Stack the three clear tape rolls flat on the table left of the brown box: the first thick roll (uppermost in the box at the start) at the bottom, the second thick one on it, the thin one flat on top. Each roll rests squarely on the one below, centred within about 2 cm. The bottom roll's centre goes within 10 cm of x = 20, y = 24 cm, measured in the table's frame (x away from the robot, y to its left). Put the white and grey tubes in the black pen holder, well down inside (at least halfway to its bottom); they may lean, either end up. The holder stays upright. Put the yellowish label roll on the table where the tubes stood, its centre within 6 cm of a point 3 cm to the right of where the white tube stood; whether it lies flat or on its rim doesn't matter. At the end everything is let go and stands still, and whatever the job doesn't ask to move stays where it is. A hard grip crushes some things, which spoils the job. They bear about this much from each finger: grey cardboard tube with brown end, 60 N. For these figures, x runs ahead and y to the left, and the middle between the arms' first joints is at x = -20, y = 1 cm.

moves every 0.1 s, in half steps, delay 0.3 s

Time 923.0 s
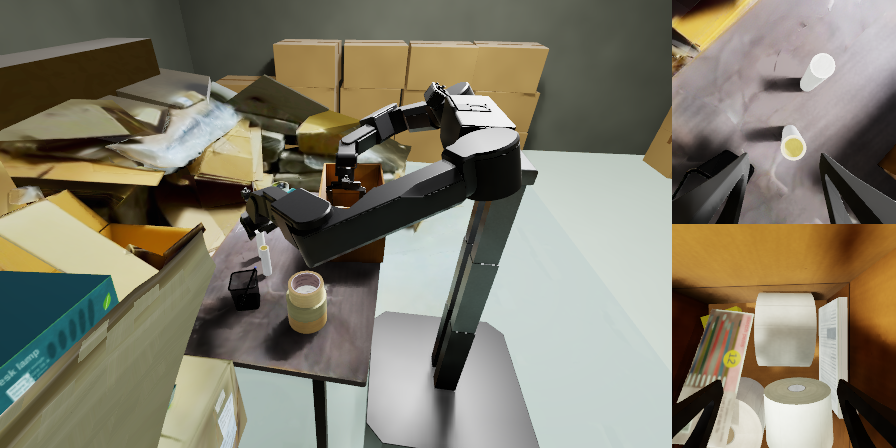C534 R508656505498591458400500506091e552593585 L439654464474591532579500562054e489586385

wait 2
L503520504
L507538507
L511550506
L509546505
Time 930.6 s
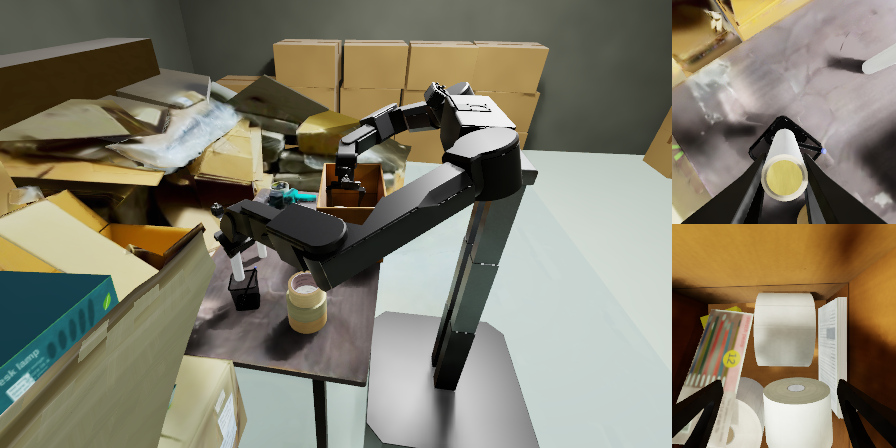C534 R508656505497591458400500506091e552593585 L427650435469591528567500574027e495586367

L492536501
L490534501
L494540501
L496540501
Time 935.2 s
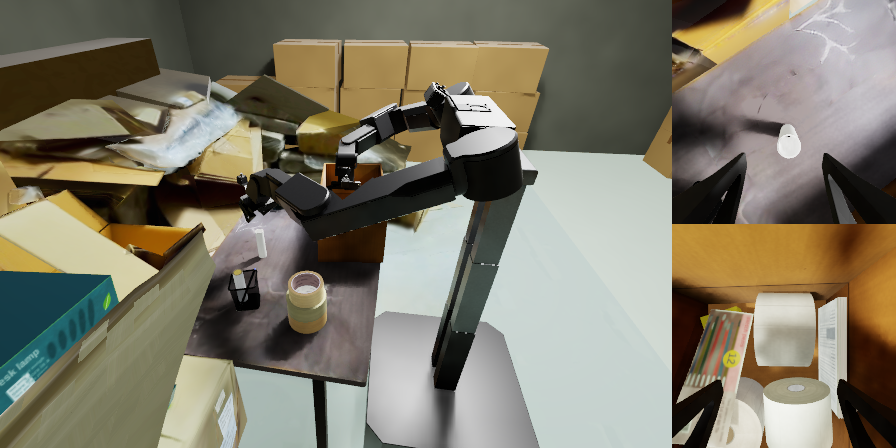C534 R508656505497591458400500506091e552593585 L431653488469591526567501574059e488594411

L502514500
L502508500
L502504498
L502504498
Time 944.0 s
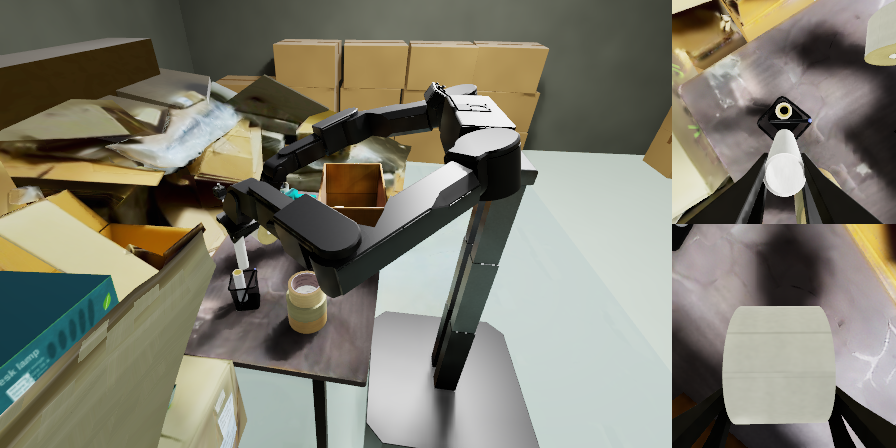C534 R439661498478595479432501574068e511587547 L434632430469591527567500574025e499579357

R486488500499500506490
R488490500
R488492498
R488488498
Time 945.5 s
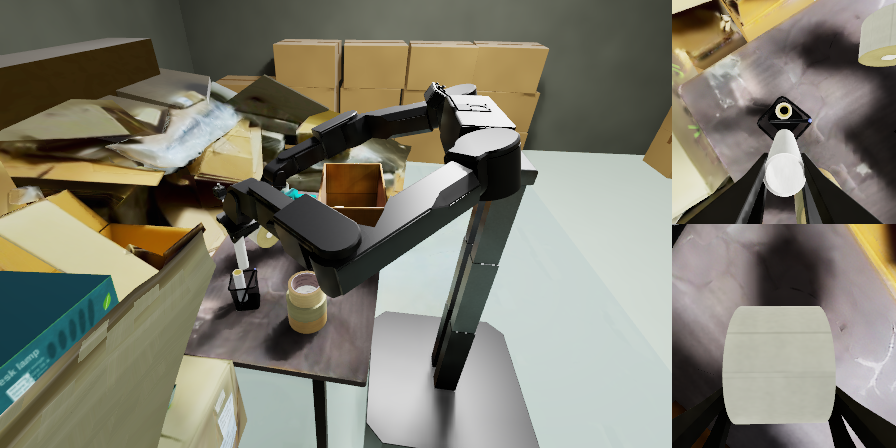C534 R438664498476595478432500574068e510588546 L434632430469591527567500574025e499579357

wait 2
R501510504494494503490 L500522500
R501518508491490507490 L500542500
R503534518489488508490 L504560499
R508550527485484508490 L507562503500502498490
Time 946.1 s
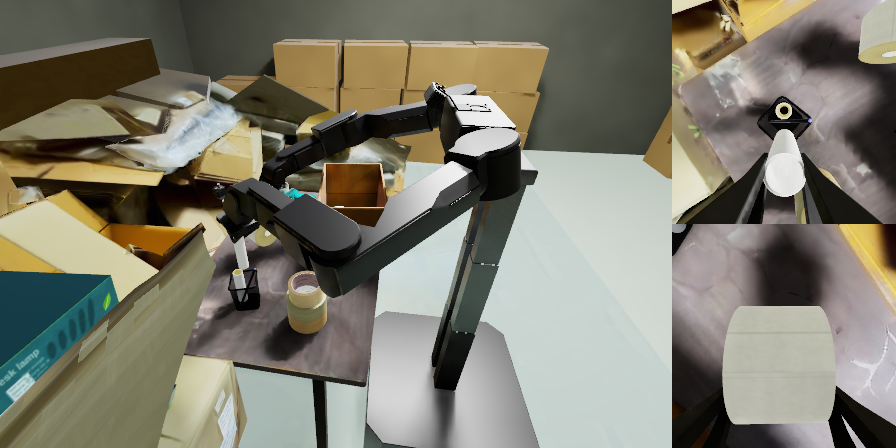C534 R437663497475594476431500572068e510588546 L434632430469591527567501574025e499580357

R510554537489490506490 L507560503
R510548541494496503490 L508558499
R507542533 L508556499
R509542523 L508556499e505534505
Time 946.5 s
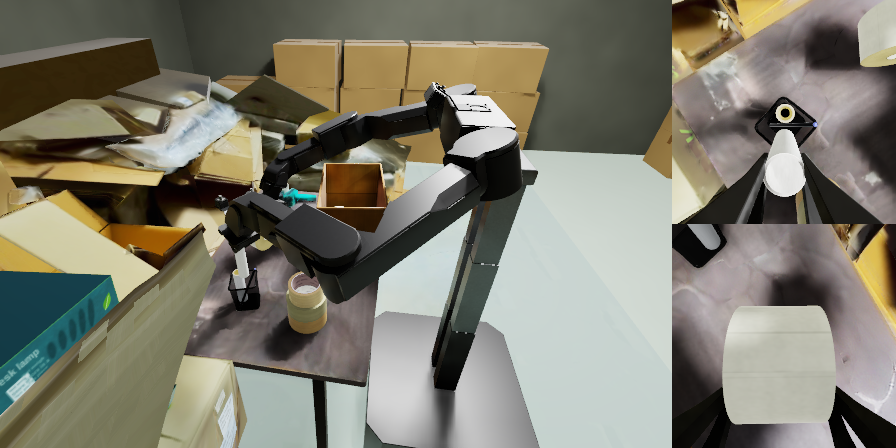C534 R436665495471588462421500562068e511589546 L433641429468590528567500574025e500584358

R512548514 L510556501e505536507
R514552510 L509554503
R514540500 L503546504
R511526490 L500546502
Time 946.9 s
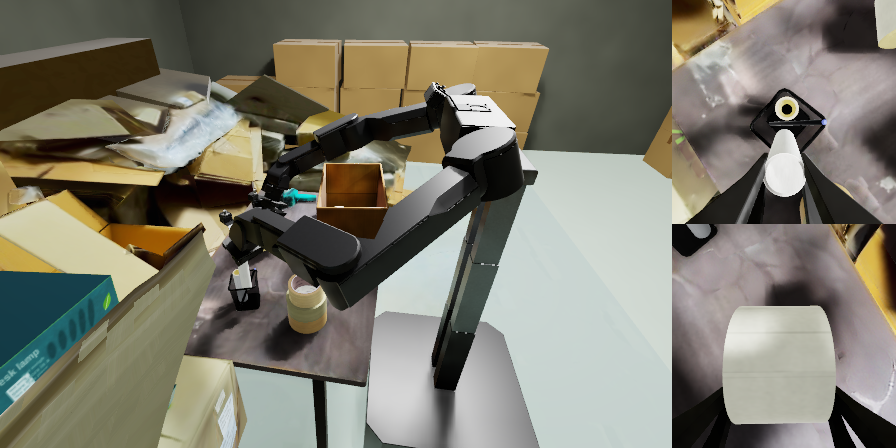C534 R435670500468586460421499561068e512592546 L435654428469591527567501574025e501589359

R510516488 L504550501
R510514488 L508554499
R510514488 L506534501
R511516490 L506516501
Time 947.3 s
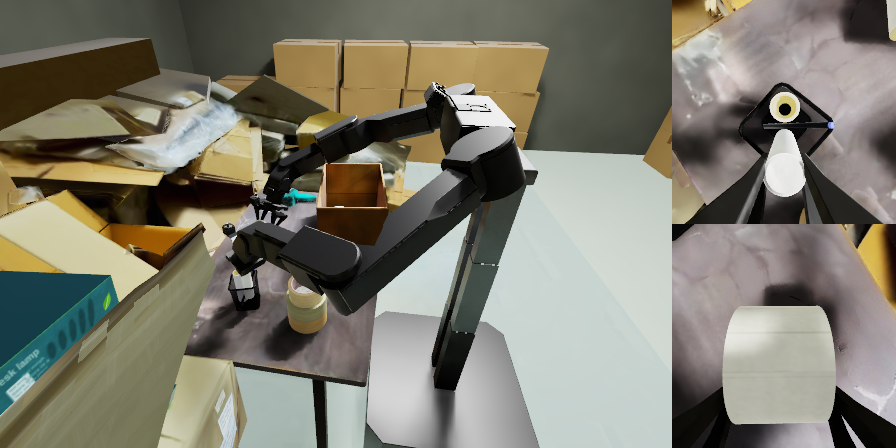C534 R436674502469587461422500562068e512593545 L435661428468591528567500574025e501594360

R509514493500498498528 L503502504500500500516
R507510493500498498528 L501500504500500500516
R508510499502498498520 L503500506500502500513
R507508503 L503502506
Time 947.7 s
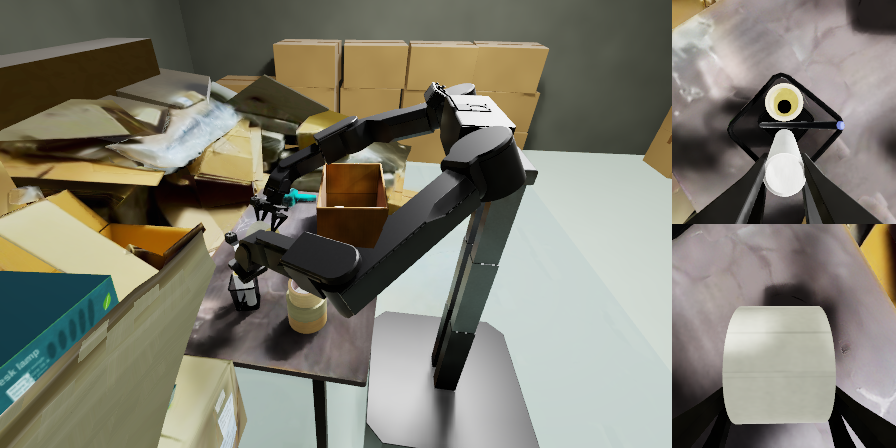C534 R436674501469587461421500562071e512593545 L435666428469591528567500574026e501596361

R505508503 L503500504
R505506505 L503500504
R503506504 L501500504
R503478504 L501470504
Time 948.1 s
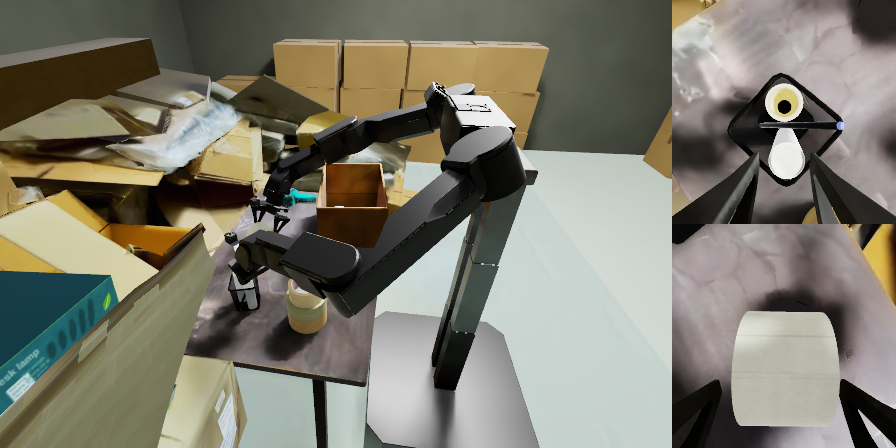C534 R436674499469586460421500561093e511593545 L435666428469591528567500574039e501596361

R503452504 L501440504
R502408502 L507402495
R494376517e524458563 L511372482505500505500
R494364529497502507500e531456570 L520368461505498505500e536460432
R501370532493502507500 L532378459503500506500e543466433
R508396529495498505500 L529412477505502505500
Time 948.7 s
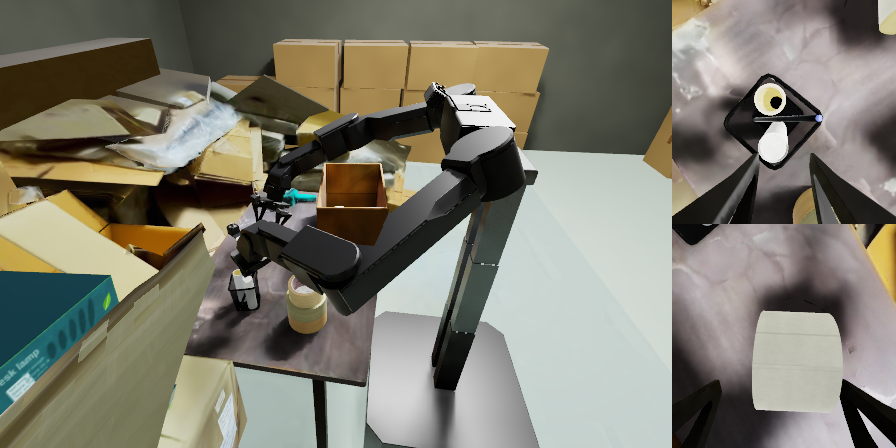C534 R438667499473588462420501560093e513590549 L438658428472592527568500574039e502593359

R504416528 L522446487
R503436522 L509460493
R504448516 L507462493
R501456518 L502466488
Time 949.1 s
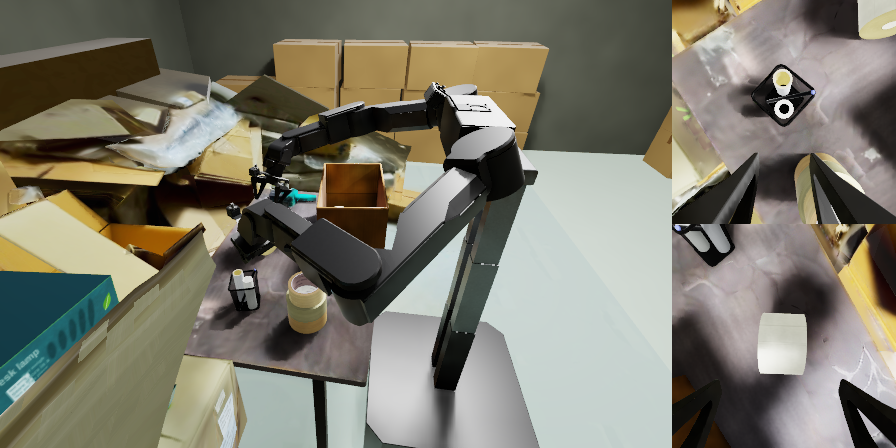C534 R439645505471587461420500561093e517582559 L444640421470592527567500574039e508587348

R499458518 L499472490
R498462516 L497480494
R498464514 L497482496
R498466514 L497482496
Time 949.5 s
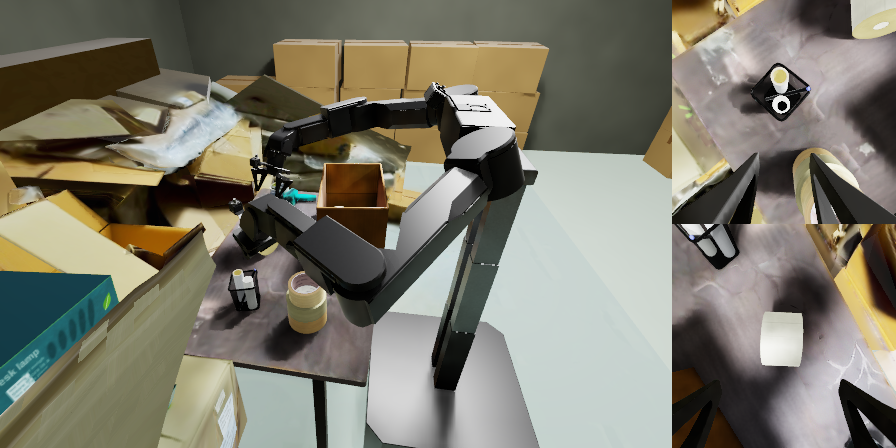C534 R440640506471587461420501560093e519579562 L445637421470591527568500574039e509585347

R498468516e512498514 L497482496
R498466516e512498514 L495486495
R498472512 L497492496
R502488512
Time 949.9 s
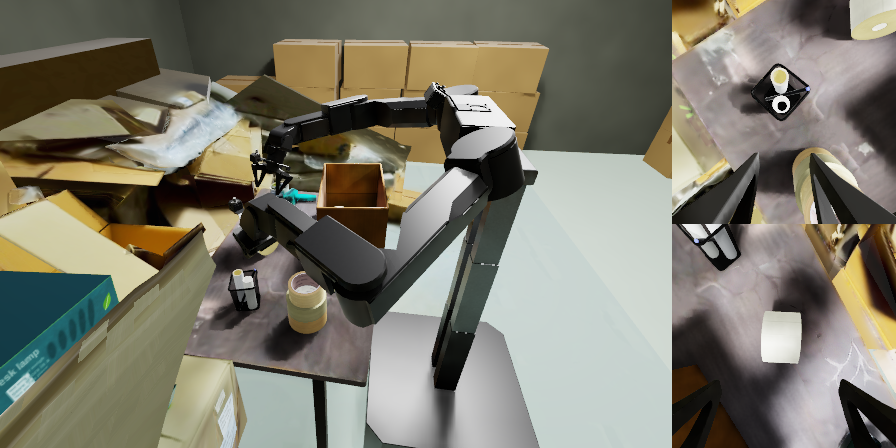C534 R440637507471587461420500560093e520578563 L445636421470591528568500574039e509585347

R500490512
R500490512
R500490512
R500490512
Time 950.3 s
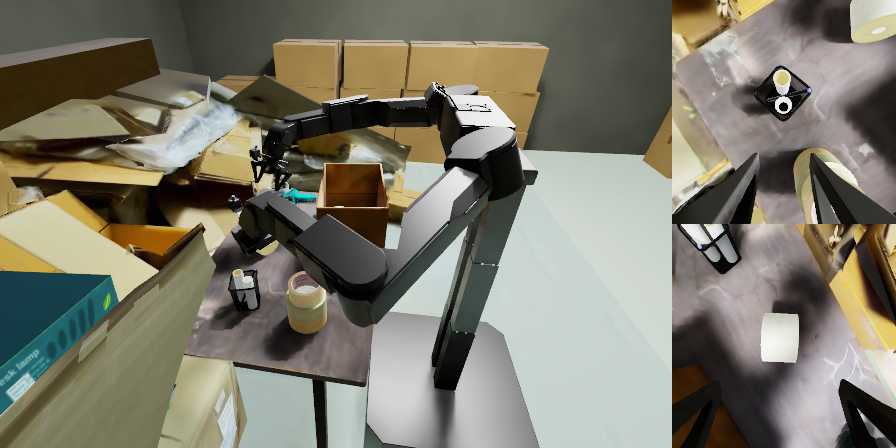C534 R440634508471587460420500560093e520578564 L445635420469591528567500574039e509584346

R499492510
R499494504
R500496500
hold
hold
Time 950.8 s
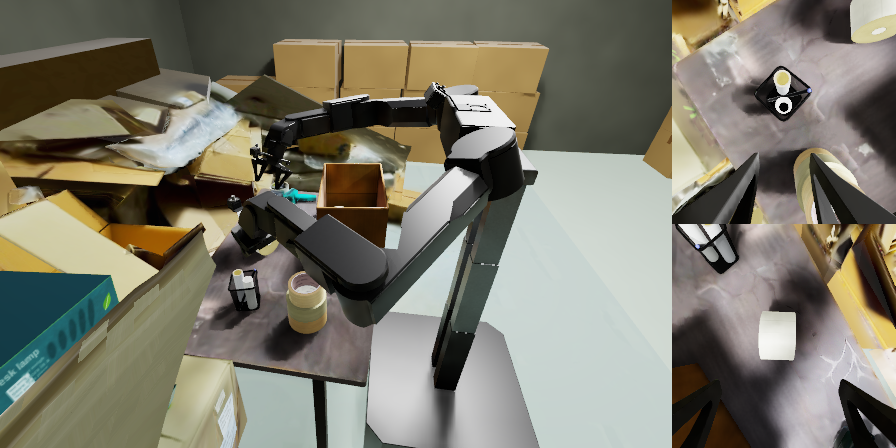C534 R440633509470587460420500561093e521578565 L445635420469591528567500574039e509584346

hold
hold
hold
hold
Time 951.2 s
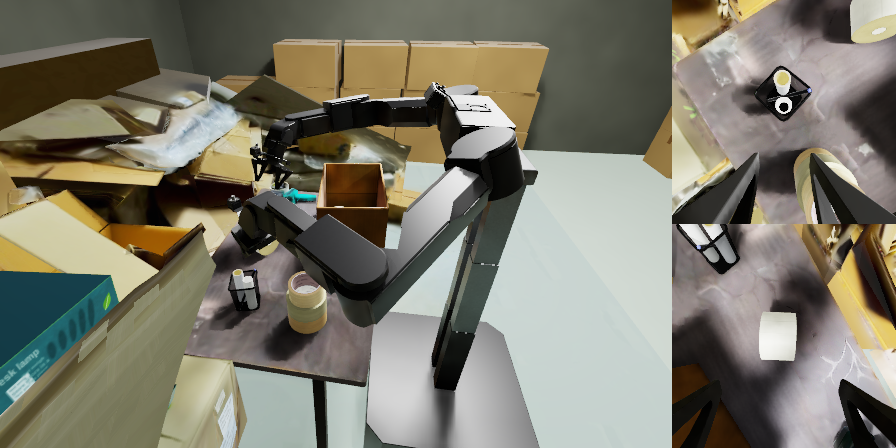C534 R440633509470587460420500560093e521578565 L445635420469591528567500574039e509584346

hold
hold
hold
hold
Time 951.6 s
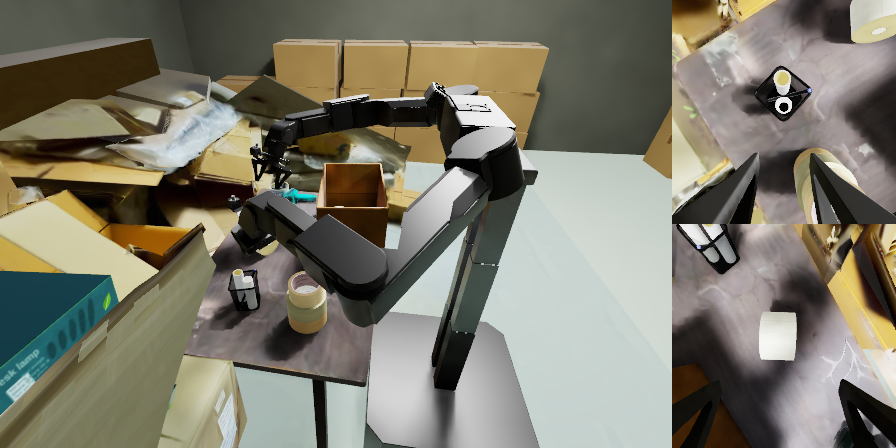C534 R440633509470587460420500561093e521578565 L445635420469591528567500574039e509584346

hold
hold
hold
hold
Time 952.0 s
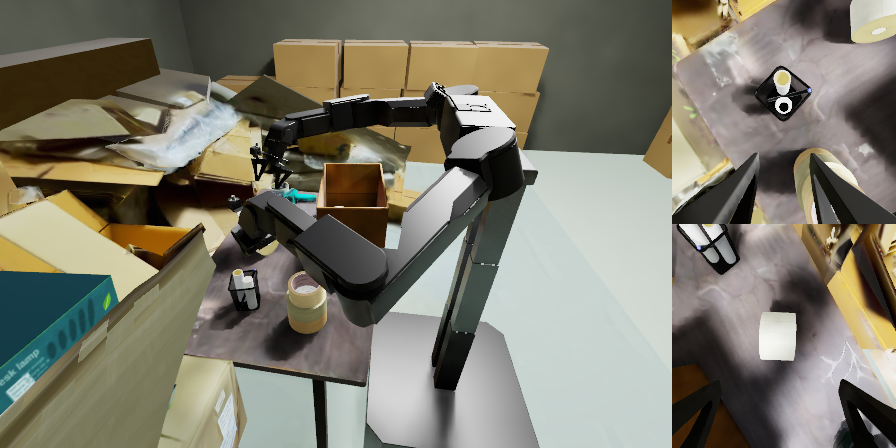C534 R440633509470587460420500561093e521578565 L445635420469591528567500574039e509584346

done
